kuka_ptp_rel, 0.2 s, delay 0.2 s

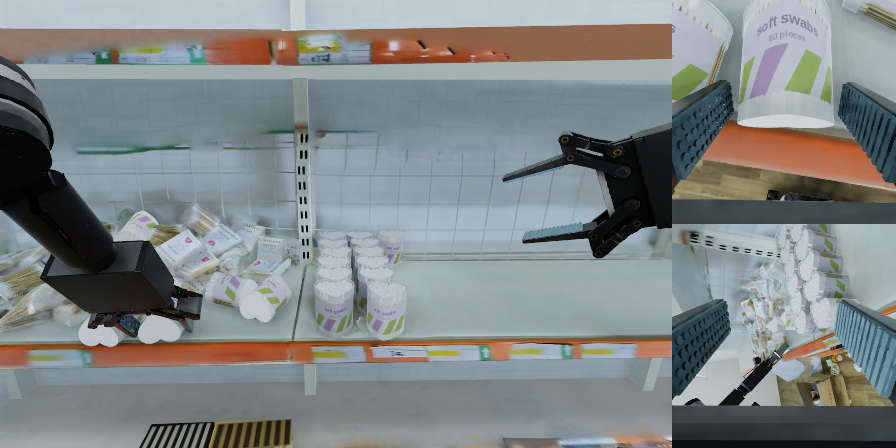R joints 47 6 -105 133 69 67, 474 -228 219, 57 72 -39, -17 -36 -92, 70. L joints -42 46 -100 88 -98 117, 519 266 18, 58 9 -81, 15 -99 0, 71. Torso joints 54. Base. Camera 93 0 318, 95 -1 -30, -1 -100 0

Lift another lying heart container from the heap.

R: GRIP(72.8)
L: GRIP(58.9)
